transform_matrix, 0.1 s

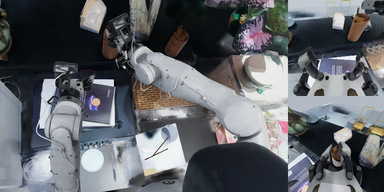R 690 109 363, 82 52 -24, 54 -84 1, 19. L 561 236 295, 95 -16 -27, -16 -99 2, 120. Camera 163 188 1072, 33 -23 -92, -13 -97 20
right matrix: 0.198 0.538 0.819 0.690 0.134 -0.843 0.521 0.109 0.971 0.007 -0.239 0.363; gripper: 0.019
left matrix: 0.275 -0.161 0.948 0.561 -0.025 -0.987 -0.160 0.236 0.961 0.021 -0.275 0.295; gripper: 0.120

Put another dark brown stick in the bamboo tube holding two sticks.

right matrix: 0.234 0.516 0.824 0.685 0.121 -0.856 0.502 0.105 0.965 -0.018 -0.262 0.366; gripper: 0.020
